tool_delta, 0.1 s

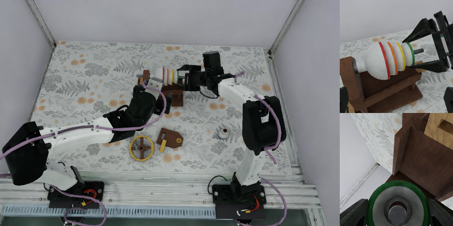R 64 806 630, -69 55 46, -2 63 -78, 56. L -19 730 508, 34 32 88, 93 0 -36, 91. Camera 956, 3 87 49, 100 -3 0

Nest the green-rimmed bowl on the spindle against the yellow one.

R494499509498496499494 L500500500500500500500
